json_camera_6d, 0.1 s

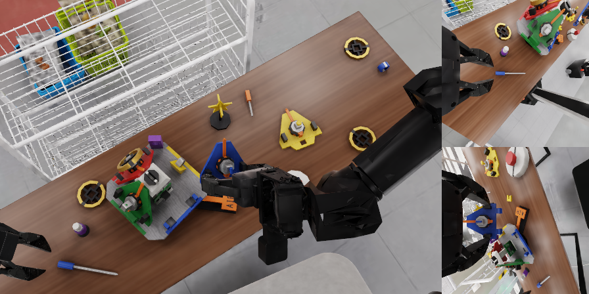R 5 51 969, -42 -17 89, -90 17 -40, 90. L -376 241 968, 46 38 80, -17 92 -35, 36. Camera 1089, 0 -36 -93
{"right": {"position": [0.005, 0.051, 0.969], "rotation": [0.079, 0.971, 0.228, -0.902, 0.166, -0.398], "gripper": 0.090}, "left": {"position": [-0.376, 0.241, 0.968], "rotation": [0.871, -0.027, -0.490, -0.167, 0.923, -0.347], "gripper": 0.036}}

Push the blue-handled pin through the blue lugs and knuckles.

{"right": {"position": [-0.019, 0.065, 0.961], "rotation": [0.217, 0.925, 0.311, -0.870, 0.328, -0.369], "gripper": 0.074}, "left": {"position": [-0.376, 0.241, 0.968], "rotation": [0.872, -0.028, -0.488, -0.165, 0.923, -0.347], "gripper": 0.036}}
